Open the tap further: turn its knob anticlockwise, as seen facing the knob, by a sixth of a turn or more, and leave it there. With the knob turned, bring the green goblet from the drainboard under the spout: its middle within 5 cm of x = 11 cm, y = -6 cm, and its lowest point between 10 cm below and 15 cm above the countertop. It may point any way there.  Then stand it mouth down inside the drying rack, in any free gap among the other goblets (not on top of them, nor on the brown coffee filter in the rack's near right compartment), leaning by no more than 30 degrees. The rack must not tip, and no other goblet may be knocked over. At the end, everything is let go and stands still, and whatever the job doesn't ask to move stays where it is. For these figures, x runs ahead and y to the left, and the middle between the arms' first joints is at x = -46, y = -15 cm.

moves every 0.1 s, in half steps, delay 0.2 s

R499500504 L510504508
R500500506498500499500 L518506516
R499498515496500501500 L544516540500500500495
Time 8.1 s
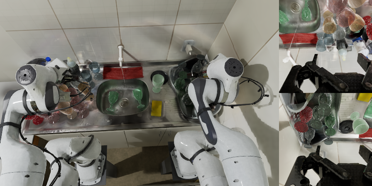C562 R582698383497588548400501491088e576653233 L405693373498587550400500496087e423654224

R499498523494500500500 L561522556500500500495
R497496533490502499500 L583530572500498500490
R496496537487502500500 L591532581500498500495
R497494546485502499500 L596532585500498500491
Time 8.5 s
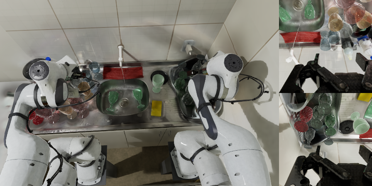C562 R582698387497590544400501492088e576648239 L417698383497587550400499496081e422646232

R498494550485500501500 L595532587500498500495
R497494554483500501500 L594532584502500501492
R497494554483502501500 L594532584502500501495
R497492552484502499500 L594534584500498500489
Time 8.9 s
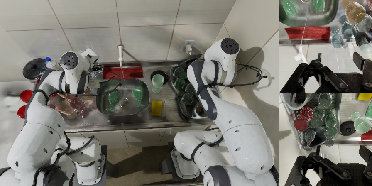C562 R582697396498594534400501492088e577637254 L437705400497586550400499495072e425634252

R495494547485502499500 L592532585499498502495
R497494541487502500500 L590530585499498502491
R498496537487500500500 L583528580
R498496531489500501500 L568530569501498503492
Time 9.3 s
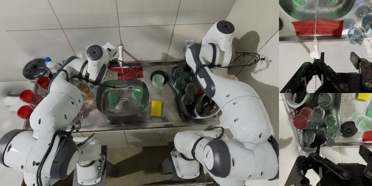C562 R582696406499597524400500494088e577630269 L457712417497586550400499495061e430627274

R496496530490500499500 L556532561
R498496525492502499500 L532544551
R497496522492502499500 L516552547
R501496517 L502552539
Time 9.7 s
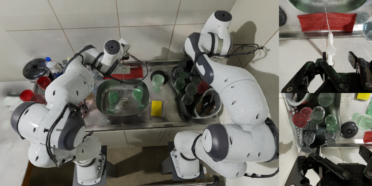C562 R581696412499598517400500494088e577627280 L469719429495586550400498494053e432627293

R499498515496500501500 L502544532
R499500508 L500526519
R498500506 L500516513
L501506504
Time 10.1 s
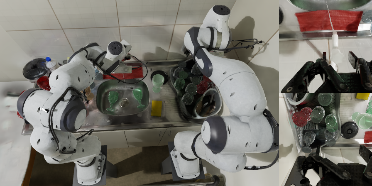C562 R582696415499599515400500494088e577627284 L469729436495586550400498494053e430628304

hold
hold
hold
L502502501500500500460
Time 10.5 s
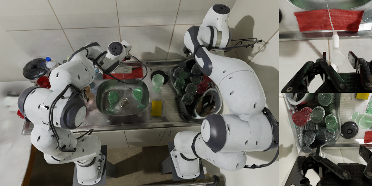C562 R581696415499599515400500494088e577626285 L468729436495586550400498494053e430629306

L502502501500500500460
L501500503500500500460
L499498502500500500461
L500500500500500500469
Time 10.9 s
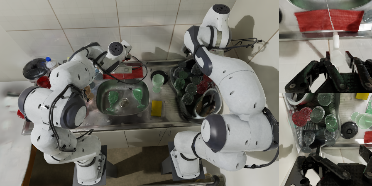C562 R581696415499599514400500494088e577626285 L469730436495586551400498494030e430629306

L500500500500500500469
L500500500500500500469
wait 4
L500500500501486492490
L500500500501472484490
L500500500504450470490
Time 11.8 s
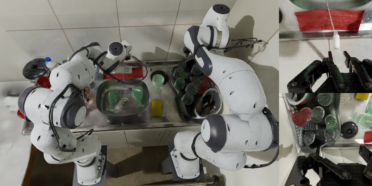C562 R581696415499599514400500494088e577626285 L469730436495586551401501490030e430629306

L498500499503430459490
L498500499505420453490
L498500499504414451490
L498500499504414451490
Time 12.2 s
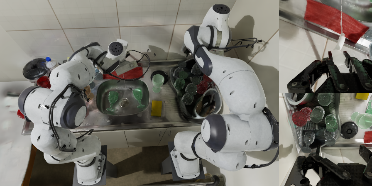C562 R581696415499599514400500494088e577626285 L469730436496586550420528446030e430629306

L498500499505418453490
L498500499504434463490
L496500499503448472490
L496500499501472485490
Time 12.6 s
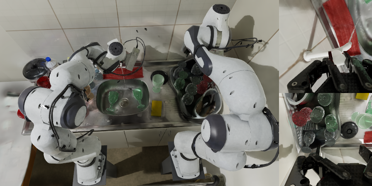C562 R581696415499599514400500494088e577626285 L469729436496586551477549416030e430629306

L496500499499494497490
hold
hold
hold
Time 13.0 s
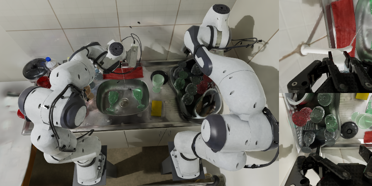C562 R581696415499599514400500494088e577626285 L469729437496586551490550414030e430629306

hold
hold
hold
L496500499499500502519
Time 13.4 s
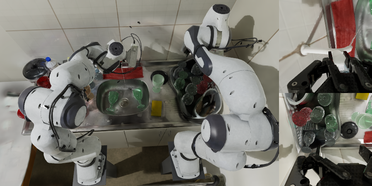C562 R581696415499599514400500494088e577626285 L469729437496586550490550414030e430629306

L496500499499500502519
L496500499500498500519
L504498501503500499512
L504500499
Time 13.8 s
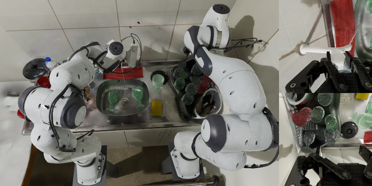C562 R581696415499599514400500494088e577626285 L468729437495586550490549414047e430629306

hold
hold
hold
hold
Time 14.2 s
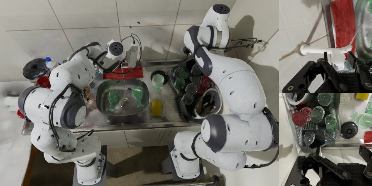C562 R581696415499599514400500494088e577626285 L469729436496586551490550414049e430629306

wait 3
L500490494
L502480488
L510470470496498494500
L520468458492496487500
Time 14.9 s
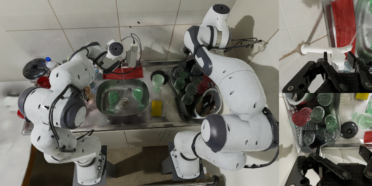C562 R581696415499599514400500494088e577626285 L469727436496586551490551414049e430628303

L537494451483494469500
L550524451477492454500
L558544454474492445500
L558538458476490446500
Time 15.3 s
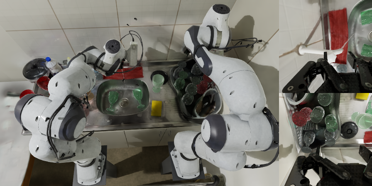C562 R581696415499599514400500494088e577626285 L476726426510590542505542409049e431627297

L561536457476490446500
L563536458476490446500
L558542465479492449500
L556544470483494450500
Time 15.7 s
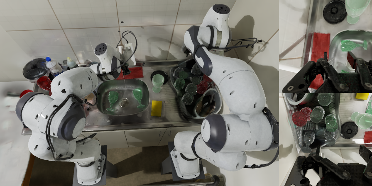C562 R581696415499599514400500494088e577626285 L487734417542586529526519405049e431628299

L559562480493498458500
L564578486505502466500
L572594492509504467500
L575600498510504463500
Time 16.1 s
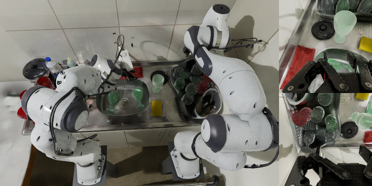C562 R581696415499599514400500494088e577626285 L498747411565572524531503405049e433631310

L566594503508504465505
L560590503509502467505
L554570501507502473500
L548562501506500477500
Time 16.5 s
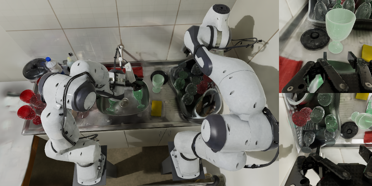C562 R581696415499599514400500494088e577626285 L512767410581553525529501404054e435640329

L537548504506500483500
L530538506505500485500
L520524504504500489500
L513514504503500492500
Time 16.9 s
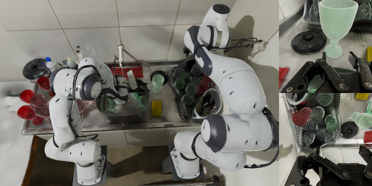C562 R581696415499599514400500494088e577626285 L520779409587541525528500404054e436649341

L507504504
L508498503
L505498504
L505498504
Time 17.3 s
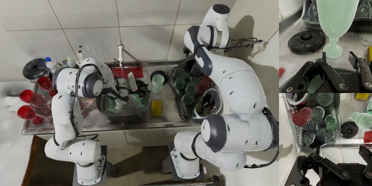C562 R581696415499599514400500494088e577626285 L521780409589539526528500404054e436652344

L503498503
L503498503
hold
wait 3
L511504504
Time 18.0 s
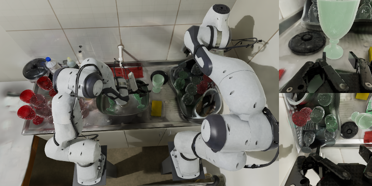C562 R581696415499599514400500494088e577626285 L521780410589538526528500404054e437653344

L523508508
L544514513
L556518516
L556518516
L547518516
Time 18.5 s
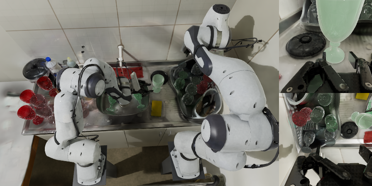C562 R581696415499599514400500494088e577626285 L529782411589538526528500404054e439656347

L534512513
L528510511
L518506508500500500460
L513504506500500500460
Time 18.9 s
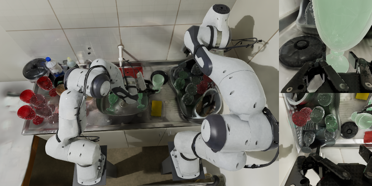C562 R581696415499599514400500494088e577626285 L537785414589538526528500404054e443661349

L503502503500500500460
L500502500499500502460
L500500500499500502470
L500500500499500502478
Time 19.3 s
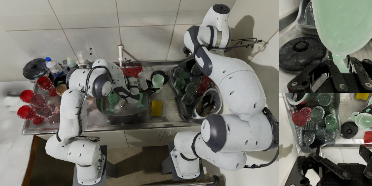C562 R581696415499599514400500494088e577626285 L539786415589538526528500404021e444662350

L500500500500500500478
L498500499500500500478
hold
L498486499
L496474499
L478448503504500506490
L462434506508500509490
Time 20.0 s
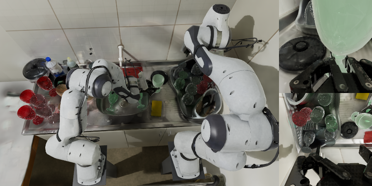C562 R581696415499599514400500494088e577626285 L538784415589538526528500404021e444660348

L420456520520500522490
L389488530529500533490
L371510539533498539490
L377500539534500537490
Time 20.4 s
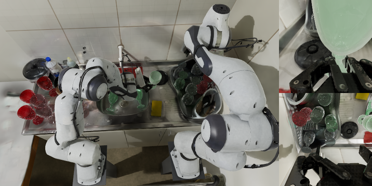C562 R581696415499599514400500494088e577626285 L523777419581549532527518405021e441651341

L378498537534500537490
L376498537536498537490
L380500538534498537490
L387500536533498534490
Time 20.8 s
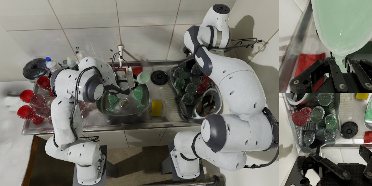C562 R581696415499599514400500494088e577626285 L495778427565560546517548414021e438646337

L403498533528500530490
L413498528525498525490
L439498520519500519490
L450496517516500516490
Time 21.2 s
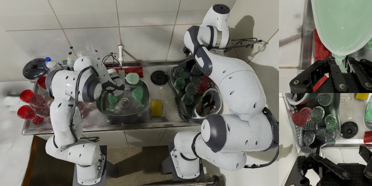C562 R581696415499599514400500494088e577626285 L473780434550563559504567425021e436645336

L468496513511500510490
L480494510509498505490
L496494505
L499496502
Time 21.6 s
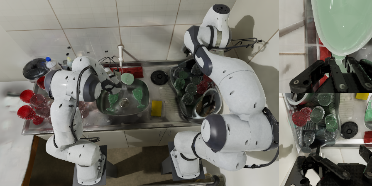C562 R581696415499599514400500494088e577626285 L466780436545562564498572431021e436645336

L499496502
L501496503
L501494503
L501494503
L499496502
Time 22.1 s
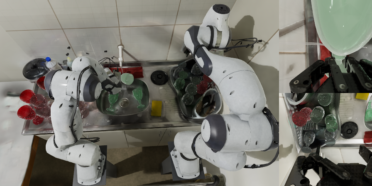C562 R581696415499599514400500494088e577626285 L465780436545562565498573432021e436645336

hold
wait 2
R497500501500496500500 L511498493503506503490
R493500502500492500500 L523496489505512504490
R483500501501482503500 L552494471513526506490
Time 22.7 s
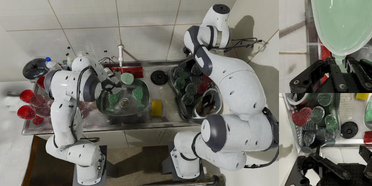C562 R581696415499599514400500493088e577626285 L466779436545561565496574433021e436644335

R475500500503472505500 L570490460518538508490
R470500501502468507500 L585488448522544510490
R468500500502464507500 L589484448525548513490
R466500499504462508500 L584476456525546513490
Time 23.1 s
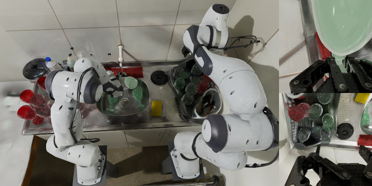C562 R577695416494599515403498476088e578626286 L480777429557557559476581446021e438643333

R468500500504464508500 L576470462524542510490
R468500500504464506500 L562460472533538509490
R466500501503464505500 L557458475542536508490
R466500501502464507500 L552454477544536506490
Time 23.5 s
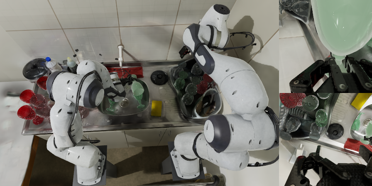C562 R570695416485598514414494450088e579626286 L497771421570550551456586476021e440641329

R468500502502462507500 L550446483542536506490
R470498501504462508500 L550440483542536508490
R466498499504464508500 L550442483542536508490
R468500500502464507500 L550442483542536506490
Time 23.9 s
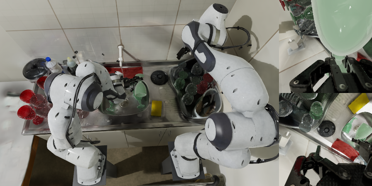C562 R563695416478597511431493428088e580626288 L508759417581538545450585518021e440638325

R468500502503464505500 L548442489542536506490
R468500502503464505500 L546438494544532506490
R466498499502462507500 L548434495547528505490
R468498500502462507500 L549430498551522500490
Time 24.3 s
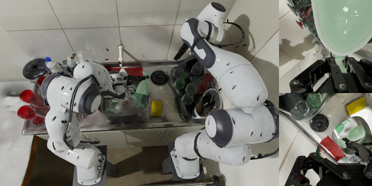C562 R556695416472596507453492412088e580626292 L518747415589529534456570556021e439636321

R470498503502464507500 L547428499552518496490
R468500502502464507500 L547426503552514494490
R468498500502464507500 L547422505554514495490
R472498501503468505500 L544426506550514496490
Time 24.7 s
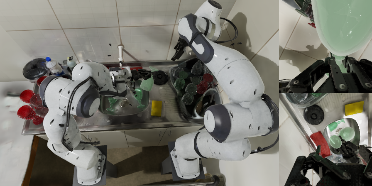C562 R549695416466594499479492403088e580626296 L529731414594515529467542585021e439635319

R477498501503472505500 L542432508547516497490
R481498500503480505500 L534448505539514498490
R487498500501484504500 L528458505530510497490
R492498499501488503500 L518478504519506500490
